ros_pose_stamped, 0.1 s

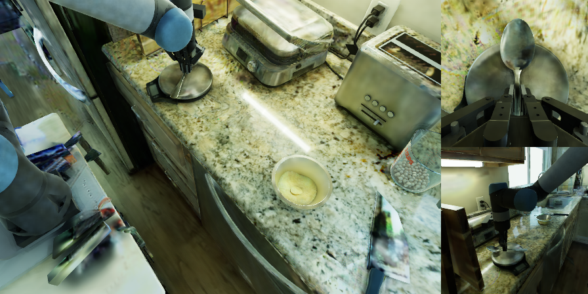R 517 114 64, 1 0 -100, 56 -83 1, 7. Camera 185 -464 620, 35 43 -83, 78 -63 0
pose: {position: {x: 0.5170, y: 0.1141, z: 0.0638}, orientation: {x: 0.956, y: 0.293, z: 0.002, w: 0.002}}
gripper: {position: 0.0070}

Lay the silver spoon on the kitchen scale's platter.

pose: {position: {x: 0.5149, y: 0.1140, z: 0.0605}, orientation: {x: 0.956, y: 0.293, z: 0.000, w: 0.000}}
gripper: {position: 0.0281}
